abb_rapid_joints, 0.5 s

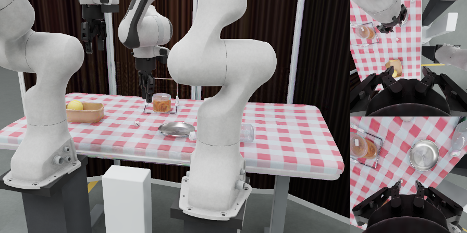R joints 20 10 21 -136 -8 145 55, 386 82 131, 1 -1 -100, -80 -60 -1, 45. L joints 0 -40 0 -154 0 112 44, 321 249 310, -4 0 -100, -100 -1 4, 85. Camera -840 -367 518, 91 25 -34, 27 -96 0
T_ROB_R: MoveAbsJ [19.5,9.7,21.0,-135.8,-7.6,145.0,54.6], vmax, fine, tool0;
T_ROB_R: g_MoveTo 44.8;
T_ROB_L: MoveAbsJ [-0.3,-40.2,0.0,-154.0,0.2,111.5,44.0], vmax, fine, tool0;
T_ROB_L: g_MoveTo 85.0;

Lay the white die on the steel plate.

T_ROB_R: MoveAbsJ [24.2,25.7,18.7,-125.7,-15.5,148.8,59.0], vmax, fine, tool0;
T_ROB_R: g_MoveTo 45.0;
